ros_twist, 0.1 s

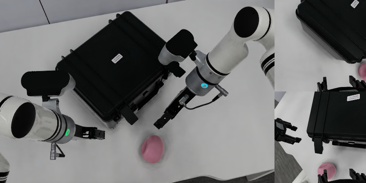R 348 -81 110, -11 45 -89, 65 -65 -41, 61. L 333 120 112, 15 -22 -96, -22 -96 18, 61. Camera 106 38 824, 41 -8 -91, -19 -98 0

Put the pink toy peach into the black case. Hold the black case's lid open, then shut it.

right_twist: {linear: {x: 0.011, y: -0.033, z: 0.022}, angular: {x: 0.00, y: -0.17, z: -0.08}}
right_gripper: {position: 0.048}
left_twist: {linear: {x: -0.016, y: -0.040, z: -0.010}, angular: {x: 0.08, y: -0.09, z: -0.07}}
left_gripper: {position: 0.061}
